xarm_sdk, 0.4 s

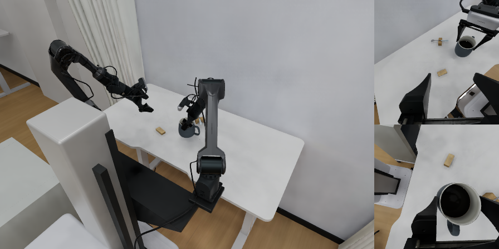R 335 8 135, -11 45 -89, 98 20 -2, 86. L 254 194 239, 61 -34 -71, -60 -79 -14, 100. Camera -494 -531 943, 65 42 -64, 54 -84 0
right.set_servo_cartesian([334.6, 8.2, 134.6, -178.4, -27.5, 100.8])
right.set_gripper_position(734)
left.set_servo_cartesian([254.4, 193.9, 239.4, -169.2, -43.6, -44.5])
left.set_gripper_position(850)

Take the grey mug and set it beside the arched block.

right.set_servo_cartesian([343.6, 43.2, 171.9, -179.1, -29.4, 107.2])
right.set_gripper_position(383)
left.set_servo_cartesian([303.5, 139.1, 190.7, -177.2, -51.4, -62.5])
